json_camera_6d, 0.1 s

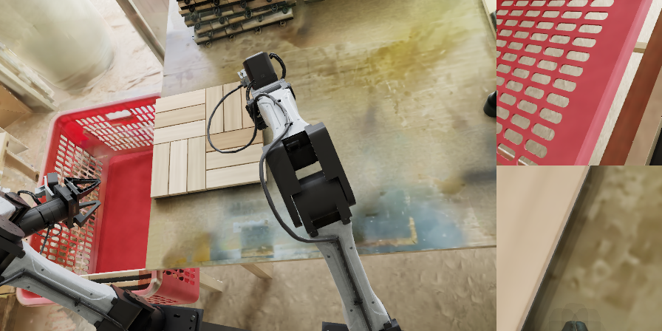R 52 -135 999, 0 -3 100, 86 -51 -2, 0. L -393 72 1032, 65 -35 68, 24 -75 -62, 76. Camera 857, -26 -41 -88
{"right": {"position": [0.052, -0.135, 0.999], "rotation": [-0.506, -0.862, -0.030, 0.863, -0.506, -0.016], "gripper": 0.000}, "left": {"position": [-0.393, 0.072, 1.032], "rotation": [-0.723, -0.564, 0.400, 0.240, -0.747, -0.620], "gripper": 0.076}}

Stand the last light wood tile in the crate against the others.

{"right": {"position": [0.052, -0.135, 0.999], "rotation": [-0.506, -0.862, -0.030, 0.863, -0.506, -0.016], "gripper": 0.000}, "left": {"position": [-0.358, 0.030, 1.031], "rotation": [-0.637, -0.634, 0.439, 0.069, -0.614, -0.786], "gripper": 0.076}}
